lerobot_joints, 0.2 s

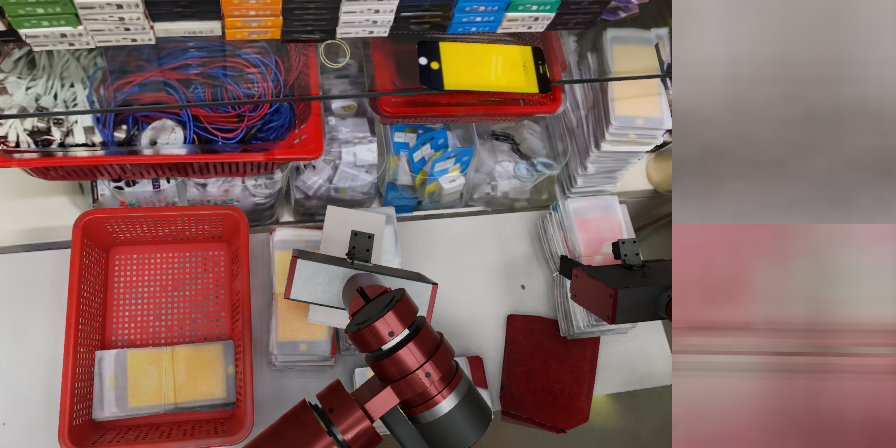R joints 138 -78 16 79 20 -73 -113, 503 -271 60, 52 0 -85, -1 -100 0, 72. L joints -122 -114 145 -61 1 83 -43, 514 89 104, 35 -9 -93, -28 -96 -1, 70. Camera 367 208 781, 29 -15 -94, -12 -99 12
{"right_j1.pos": 138.2, "right_j2.pos": -77.6, "right_j3.pos": 16.3, "right_j4.pos": 79.3, "right_j5.pos": 20.2, "right_j6.pos": -73.3, "right_j7.pos": -112.7, "right_grip.pos": 93, "left_j1.pos": -122.1, "left_j2.pos": -113.8, "left_j3.pos": 144.7, "left_j4.pos": -61.4, "left_j5.pos": 0.9, "left_j6.pos": 83.0, "left_j7.pos": -42.8, "left_grip.pos": 89}

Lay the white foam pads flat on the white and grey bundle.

{"right_j1.pos": 137.8, "right_j2.pos": -75.9, "right_j3.pos": 16.8, "right_j4.pos": 80.0, "right_j5.pos": 20.6, "right_j6.pos": -72.7, "right_j7.pos": -113.6, "right_grip.pos": 40, "left_j1.pos": -122.7, "left_j2.pos": -117.2, "left_j3.pos": 145.0, "left_j4.pos": -56.4, "left_j5.pos": 3.0, "left_j6.pos": 82.3, "left_j7.pos": -48.0, "left_grip.pos": 87}
